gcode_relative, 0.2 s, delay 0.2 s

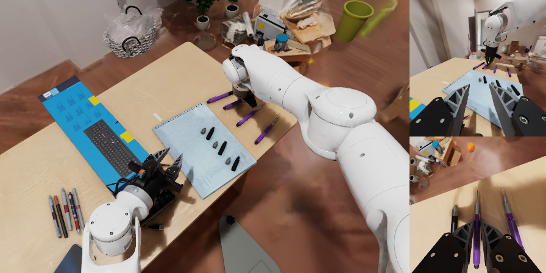R 544 -494 21, 16 -30 -94, -96 19 -22, 14. L 467 -146 131, 40 -87 -28, -91 -42 0, 36. Camera 155 2 763, 40 -34 -85, -64 -77 0

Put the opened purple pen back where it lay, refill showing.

T1 G91 G1 X0.0 Y0.5 Z0.0 A0.3 B0.0 C0.0 S28.9
T2 G91 G1 X0.0 Y0.0 Z0.0 A0.0 B0.0 C0.0 S36.3
